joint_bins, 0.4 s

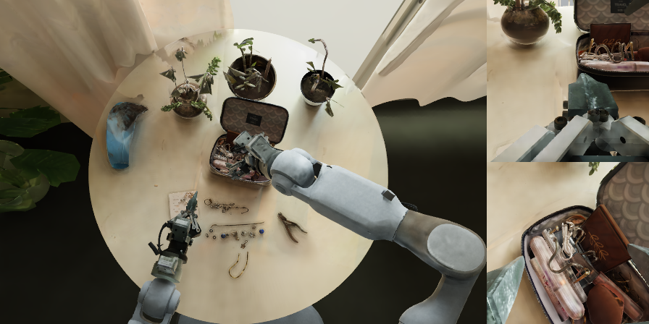R joints 34 69 -80 88 103 -37 9, 546 131 121, 28 48 -83, 86 -51 -1, 88. L joints 100 -69 -30 -128 -15 10 -4, 416 225 98, 95 -12 -27, -13 -99 -1, 0. Camera 269 71 1353, 20 3 -98, 15 -99 0

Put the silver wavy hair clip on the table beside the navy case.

126 131 127 127 130 130 133 140 128 128 128 128 128 128 128 0
